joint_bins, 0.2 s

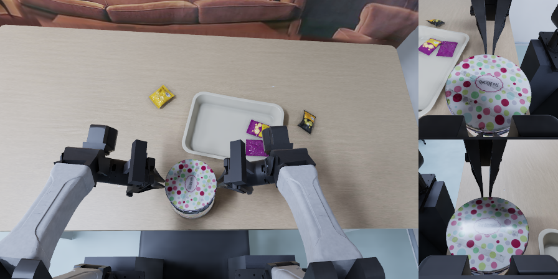R joints 4 82 55 -54 -58 -79, 242 -85 122, 2 85 -53, 100 -3 -1, 11. L joints -5 84 55 -53 58 79, 244 78 117, 0 -85 -53, -100 -1 1, 12. Camera 51 -35 838, 41 -2 -91, -1 -100 2

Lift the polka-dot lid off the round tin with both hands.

128 129 129 127 128 128 40 128 129 128 129 128 128 41
